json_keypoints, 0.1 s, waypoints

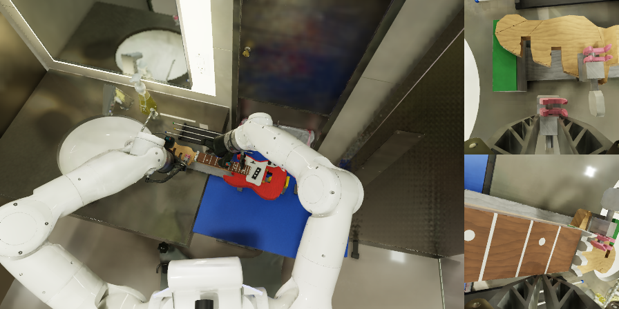R 537 27 99, 17 60 -78, -5 80 60, 0. L 483 157 107, 31 -5 -95, -32 -94 -6, 14. Camera 40 -39 1083, 44 -2 -90, -2 -100 1
{"right": {"points": [516.7, -44.2, 192.7, 537.6, 19.5, 92.7, 536.6, 35.5, 104.7]}, "left": {"points": [445.6, 163.3, 220.8, 477.4, 141.2, 106.0, 488.3, 173.1, 107.9]}}

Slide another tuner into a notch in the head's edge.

{"right": {"points": [516.6, -43.8, 193.0, 537.5, 19.4, 92.7, 536.6, 35.5, 104.7]}, "left": {"points": [459.0, 158.3, 215.9, 489.1, 139.4, 100.9, 495.5, 158.4, 101.2]}}
